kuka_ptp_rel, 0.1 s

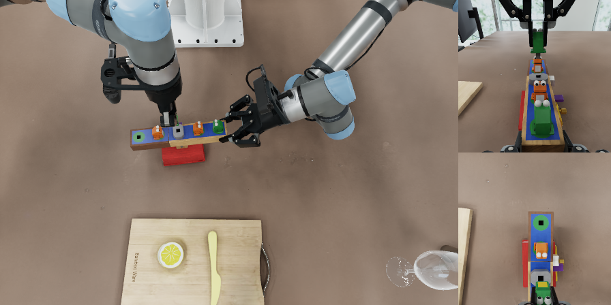R joints 39 -42 94 -105 116 -214, 495 -81 191, -1 1 -100, -100 -7 1, 18. L joints -36 -131 -55 -192 -119 -10, 484 37 98, 6 -86 -51, -100 -7 -1, 49. Camera 848 10 803, -39 5 -92, 5 100 4

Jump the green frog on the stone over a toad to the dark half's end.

R: PTP_REL {A1 0.16, A2 -0.27, A3 0.31, A4 -0.10, A5 0.10, A6 -0.14}
R: GRIP(0.0)
L: GRIP(8.6)
